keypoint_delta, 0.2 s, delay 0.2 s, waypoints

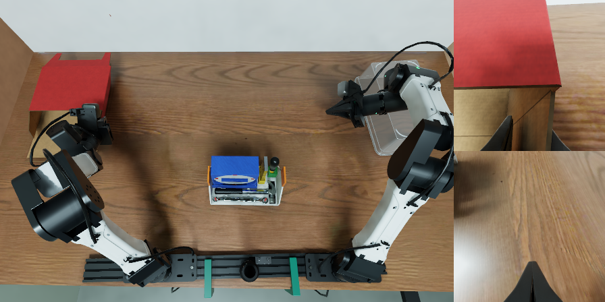R 299 698 403, -80 58 15, 19 1 98, 0. L -421 751 410, -6 47 88, 100 8 3, 20. Camera 820, -2 93 37, 100 2 0

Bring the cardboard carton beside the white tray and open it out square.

R501502499498498500498498501 L520486508469518489483498495
